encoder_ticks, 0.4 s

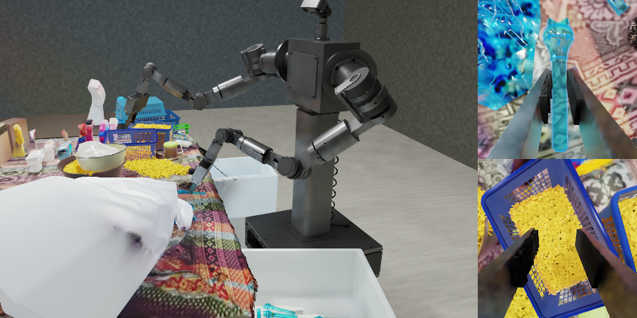R joints 157 -60 -80 -56 -13 101 16, 733 -625 215, 33 -24 -91, -59 -81 0, 37. L joints 45 101 -41 -56 -9 77 -32, 552 14 48, 40 -25 -88, -52 -85 0, 14. Camera 935 1679 815, -32 -88 -34, -94 34 0
3830,1369,1134,1412,1898,3197,2228,37,2564,3196,1587,1410,1951,2922,1682,14

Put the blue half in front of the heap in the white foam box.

3830,1369,1134,1412,1898,3197,2228,37,2573,3190,1582,1382,1952,2951,1678,0
